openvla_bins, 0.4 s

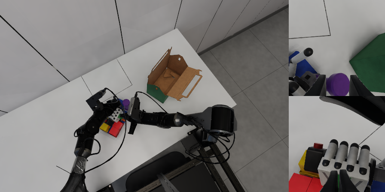R -111 101 882, -88 -3 48, 20 -93 31, 0. L -156 29 859, 27 -45 85, 80 -39 -46, 22. Camera 1038, 0 -31 -95

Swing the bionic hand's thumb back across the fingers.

128 128 128 128 128 128 0 129 118 141 123 110 183 37
